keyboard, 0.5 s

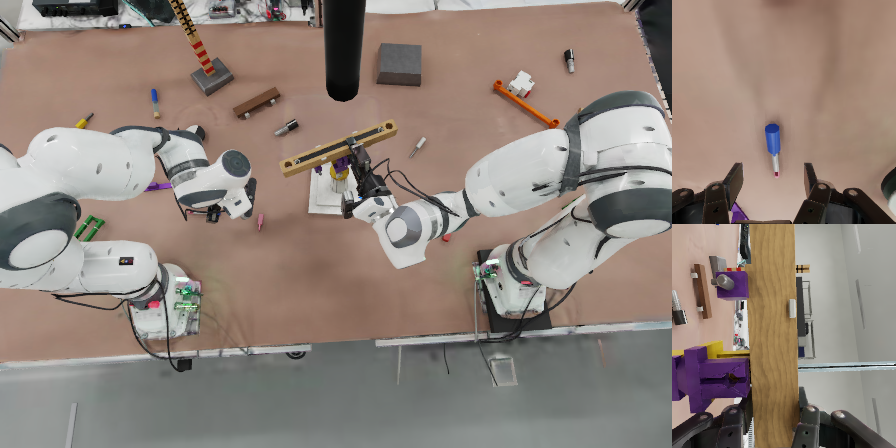R 37 887 485, -40 0 92, 0 -100 0, 39. L -389 1093 383, -45 89 1, -5 -1 -100, 56. Camera 1164, 0 96 29, 100 0 0

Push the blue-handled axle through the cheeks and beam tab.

R> x39 L> a6 f27 s1 x1
